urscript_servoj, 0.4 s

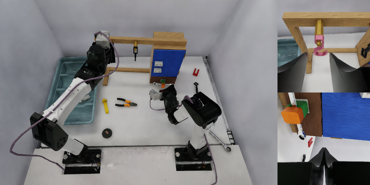R joints 27 106 24 72 27 -85, 398 -222 113, 99 0 -14, 14 -1 99, 0. L joints -28 86 83 -9 -24 -4, 445 151 362, 98 -6 -18, -6 -100 -1, 45. Camera -167 10 942, 53 -2 -85, -2 -100 1
servoj([0.4790, 1.8472, 0.4207, 1.2622, 0.4733, -1.4858]) # right
rq_move(255) # right
servoj([-0.4908, 1.5018, 1.4573, -0.1517, -0.4172, -0.0628]) # left
rq_move(132) # left

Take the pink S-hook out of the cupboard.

servoj([-0.4672, 1.5635, 1.4986, -0.1298, -0.3917, -0.0571]) # left
rq_move(131) # left
